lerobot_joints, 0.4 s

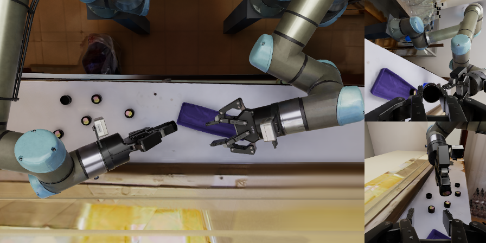R joints -116 -106 116 -159 -130 -156, -427 -68 175, -30 87 -39, 95 31 -3, 48. L joints 259 -87 76 -32 -37 -52, -418 51 170, 29 -87 -39, 9 -38 92, 29. Camera -253 1 848, -21 1 -98, 0 -100 -1
{"right_j1.pos": -116.3, "right_j2.pos": -106.0, "right_j3.pos": 115.7, "right_j4.pos": -158.8, "right_j5.pos": -130.3, "right_j6.pos": -155.9, "right_grip.pos": 55, "left_j1.pos": 258.7, "left_j2.pos": -86.6, "left_j3.pos": 75.9, "left_j4.pos": -31.5, "left_j5.pos": -37.3, "left_j6.pos": -52.0, "left_grip.pos": 33}

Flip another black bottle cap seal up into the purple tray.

{"right_j1.pos": -119.8, "right_j2.pos": -99.5, "right_j3.pos": 120.9, "right_j4.pos": -196.2, "right_j5.pos": -130.2, "right_j6.pos": -175.3, "right_grip.pos": 55, "left_j1.pos": 258.8, "left_j2.pos": -75.6, "left_j3.pos": 66.3, "left_j4.pos": -0.3, "left_j5.pos": -30.9, "left_j6.pos": -81.0, "left_grip.pos": 0}
